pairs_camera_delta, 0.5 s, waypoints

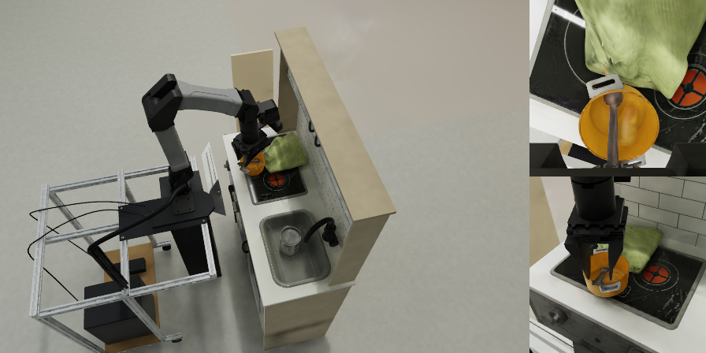R -76 -52 1327, 5 54 84, 63 63 -45, 34. Camera 1135, 0 -57 -82

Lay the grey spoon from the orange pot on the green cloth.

position x=-9 y=+10 z=+9 rotation rx=-1.1 ry=-1.7 rz=+2.8 grip=+1
